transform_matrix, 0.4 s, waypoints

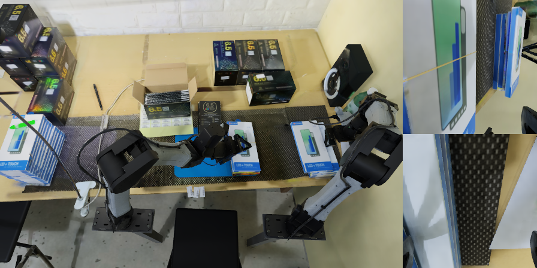R 305 -494 66, -2 1 -100, 12 -99 -1, 98. L 254 -112 80, 24 -83 -51, 8 -51 86, 83. Camera -125 24 917, 47 1 -88, 4 -100 0
right matrix: 0.993 0.116 -0.015 0.305 0.116 -0.993 0.006 -0.494 -0.014 -0.008 -1.000 0.066; gripper: 0.098
left matrix: 0.968 0.079 0.240 0.254 0.246 -0.507 -0.826 -0.112 0.056 0.858 -0.510 0.080; gripper: 0.083

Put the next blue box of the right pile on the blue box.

right matrix: 0.993 0.116 -0.015 0.305 0.116 -0.993 0.006 -0.493 -0.014 -0.008 -1.000 0.073
left matrix: 0.968 0.078 0.238 0.247 0.244 -0.507 -0.826 -0.091 0.056 0.858 -0.510 0.092
